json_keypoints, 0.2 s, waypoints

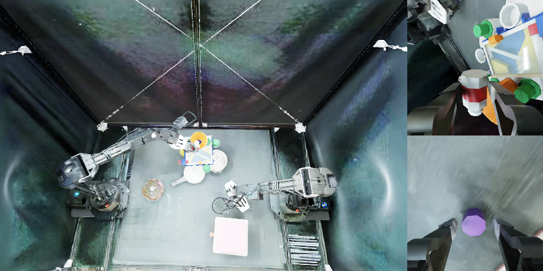R 5 -189 30, 1 0 -100, -86 -51 0, 49. L 192 22 247, -2 -74 -67, 47 59 -66, 34. Camera -188 -37 1241, 41 1 -91, 1 -100 -1
{"right": {"points": [4.9, -189.0, 149.8, 34.9, -171.8, 29.9, -23.9, -207.0, 29.7]}, "left": {"points": [193.9, 110.5, 328.1, 204.6, 37.9, 229.3, 179.2, 6.0, 264.9]}}

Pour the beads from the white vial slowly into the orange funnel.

{"right": {"points": [5.9, -190.8, 179.8, 36.8, -172.3, 60.1, -23.8, -207.0, 59.5]}, "left": {"points": [204.7, 106.8, 335.9, 198.7, 34.0, 238.6, 183.6, 9.3, 266.3]}}
